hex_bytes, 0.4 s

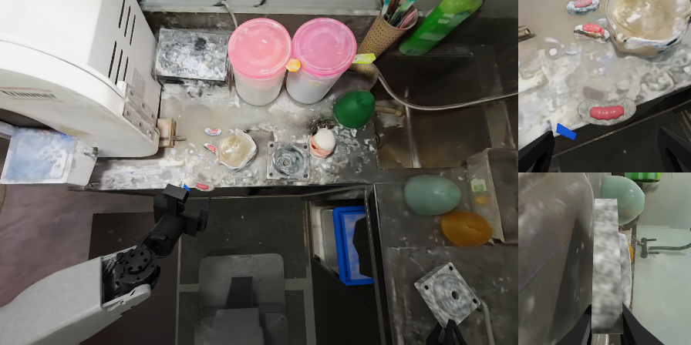R 500 527 -298, 29 21 93, 7 -98 20, 20. L -152 530 21, 23 70 67, 94 0 -33, 82. Base. Head -8 48. Camera 589, 4 99 16, 100 -4 0

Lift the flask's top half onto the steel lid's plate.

81778A802A5F7F181674A84A7F79A780D81480D13A800800800800800
